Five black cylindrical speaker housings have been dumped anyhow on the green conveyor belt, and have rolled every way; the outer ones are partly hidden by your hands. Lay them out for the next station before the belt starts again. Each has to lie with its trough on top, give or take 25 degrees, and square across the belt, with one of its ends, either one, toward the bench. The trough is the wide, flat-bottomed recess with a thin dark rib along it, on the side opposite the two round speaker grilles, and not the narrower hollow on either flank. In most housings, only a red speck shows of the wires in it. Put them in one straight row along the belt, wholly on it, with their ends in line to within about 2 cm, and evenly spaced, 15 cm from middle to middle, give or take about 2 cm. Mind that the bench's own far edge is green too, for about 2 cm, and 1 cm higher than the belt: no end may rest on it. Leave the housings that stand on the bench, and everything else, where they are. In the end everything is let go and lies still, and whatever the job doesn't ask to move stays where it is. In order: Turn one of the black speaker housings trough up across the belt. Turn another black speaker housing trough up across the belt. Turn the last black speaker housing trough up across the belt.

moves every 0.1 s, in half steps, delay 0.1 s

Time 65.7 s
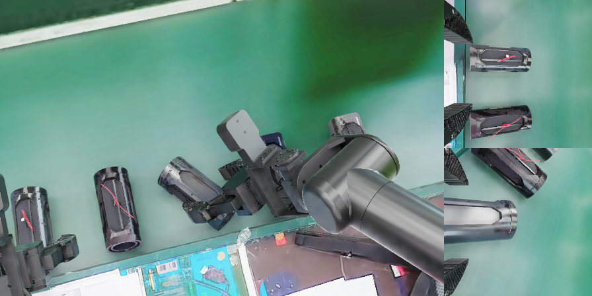C566 R491735338441577525562523575098e579640272 L431705303489590543597500525080e403626206

R502506486525498478500
R505510485526498476500
R504510487526496476500
R500508485523496478500
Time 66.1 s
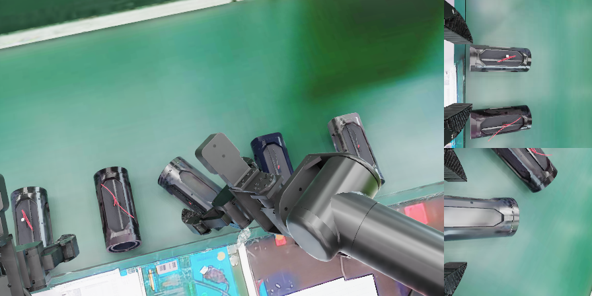C566 R492735339454579540564498577102e579642268 L431705303489590543597500525080e403626206

R500508487523498478500
R500508487526498476500
R498510485526498476494
R498512485525498478494
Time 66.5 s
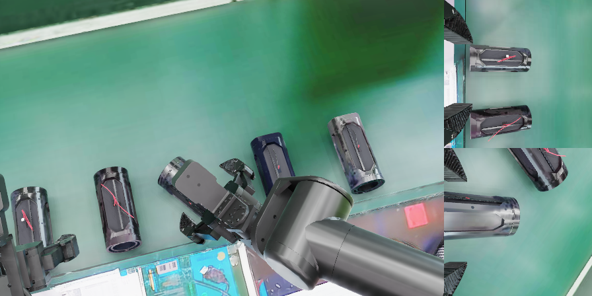C566 R492735339467576556561472574101e576644265 L431705303489590543597500525080e403626206

R501512488526498476495
R506514487524498476500
R501512488518498480485
R503510488513498485486
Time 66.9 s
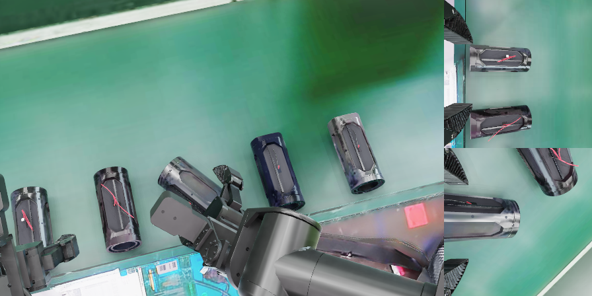C566 R492735338477568569555450567094e570646263 L431705303489590543597500525080e403626206

R505508491507500492460
R506508493501500496460
R506508495501500498467e503494511
R506508495501500498483e502494513
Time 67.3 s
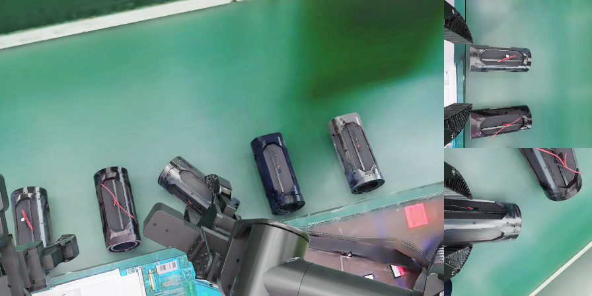C566 R492736338480566572553445565061e567646262 L431705303489590543597500525080e403626206

R505488497498498499483
R507470496496502501483
R504470501488510511490
R499482502479518521490
